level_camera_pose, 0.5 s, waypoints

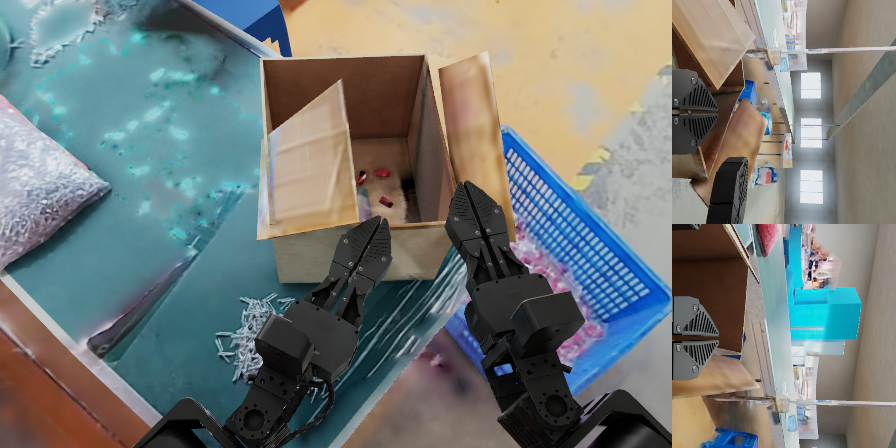R 161 606 322, -21 9 97, 98 1 21, 4. L 57 616 281, 46 2 89, 89 0 -46, 3. Camera 863, 1 90 43, 100 -2 0
R540652331479509597598501521004 L514654320546502589589500454003

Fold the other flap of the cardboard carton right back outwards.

R546655331479509597598500521003 L513652332546503589589500454003
